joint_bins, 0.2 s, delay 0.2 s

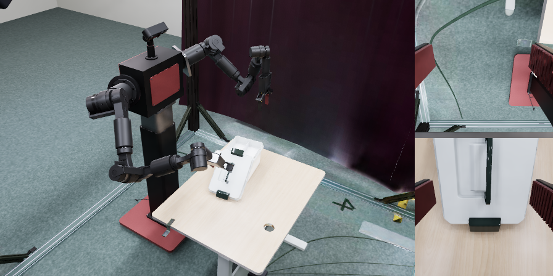R joints -66 59 103 -93 83 102 -62, 483 -169 190, -5 65 -76, 99 11 3, 85. L joints 50 71 -96 -114 -47 142 -49, 383 466 193, 3 0 -100, 1 -100 0, 86. Camera 1195 -1370 1320, -46 69 -56, 83 55 0

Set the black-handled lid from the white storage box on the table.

133 136 117 136 119 121 126 255 128 128 128 128 128 128 128 255
